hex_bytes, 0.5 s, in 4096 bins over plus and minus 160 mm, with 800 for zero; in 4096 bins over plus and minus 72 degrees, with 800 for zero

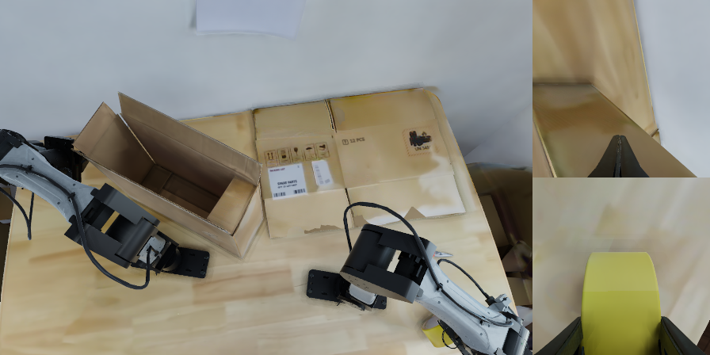R 428 869 -19, 24 96 15, 55 -1 -84, 45. L -418 760 350, 19 82 54, 11 -56 82, 0. Camera 970, 0 93 36, 100 0 0

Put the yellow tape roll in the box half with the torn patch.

80484A81A8077F67FA632800800800800800800FFF
